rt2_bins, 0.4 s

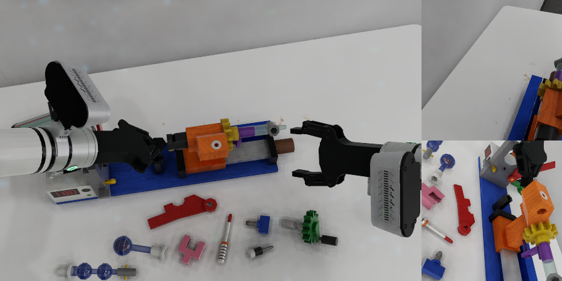R 404 -132 123, 49 63 -60, 79 -4 61, 61. L 457 87 110, 27 -68 -68, -91 -41 4, 0. Camera 110 55 785, 45 -7 -89, -15 -99 0

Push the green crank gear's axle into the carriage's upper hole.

0 99 115 119 114 172 97 0 128 128 128 128 128 128 255
